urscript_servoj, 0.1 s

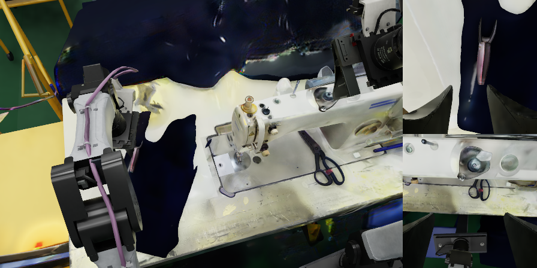R joints -12 84 110 -86 -5 -9, 273 -281 323, 49 -1 -87, -4 -100 -1, 87. L joints -5 128 109 -59 5 19, 450 190 67, 20 -11 -97, -41 -91 2, 43. Camera 7 136 783, 50 -19 -85, -35 -94 0
servoj([-0.2142, 1.4710, 1.9141, -1.5064, -0.0919, -0.1566]) # right
rq_move(0) # right
servoj([-0.0809, 2.2374, 1.9013, -1.0256, 0.0923, 0.3349]) # left
rq_move(130) # left

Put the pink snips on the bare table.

servoj([-0.0899, 2.2550, 1.9305, -1.0204, 0.0868, 0.3478]) # left
rq_move(132) # left
